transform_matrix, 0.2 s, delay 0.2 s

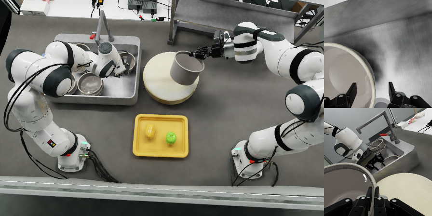R 487 -147 296, 7 92 -37, 84 -26 -47, 9. L 505 290 57, 21 -3 -98, -96 17 -21, 59. Camera -190 7 1220, 35 0 -94, 4 -100 1
right matrix: 0.531 0.844 0.072 0.487 0.282 -0.257 0.924 -0.147 0.799 -0.471 -0.374 0.296; gripper: 0.009
left matrix: -0.176 -0.962 0.208 0.505 -0.984 0.174 -0.028 0.290 -0.009 -0.210 -0.978 0.057; gripper: 0.059

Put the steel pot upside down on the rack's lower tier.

right matrix: 0.794 0.592 0.135 0.466 0.026 -0.255 0.967 -0.210 0.607 -0.764 -0.218 0.337; gripper: 0.000
left matrix: -0.175 -0.962 0.207 0.506 -0.984 0.174 -0.027 0.290 -0.010 -0.209 -0.978 0.056; gripper: 0.058
